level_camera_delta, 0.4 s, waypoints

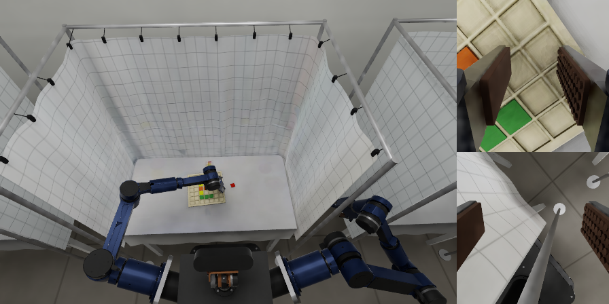R 481 1034 371, -2 96 28, 77 20 -61, 63. L -59 1305 596, 9 99 15, 86 0 -51, 32. Camera 1337, 0 83 55, 100 0 0

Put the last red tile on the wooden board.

R500500500500500500501 L561494528504554492501
